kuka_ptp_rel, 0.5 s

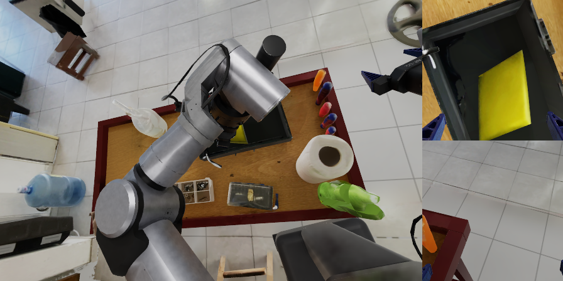R joints -11 -8 -7 -138 -14 87 -92, 444 -229 164, 82 10 -57, 13 -99 1, 103. L joints -78 50 -56 -98 65 109 -37, 434 209 168, 20 36 -91, 91 -41 4, 82. Camera 208 138 703, 33 20 -92, -25 -92 -29

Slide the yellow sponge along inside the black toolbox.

L: PTP_REL {A1 -6.13, A2 -1.49, A3 -6.35, A4 7.59, A5 6.04, A6 -2.61, A7 -2.62}
L: GRIP(81.4)
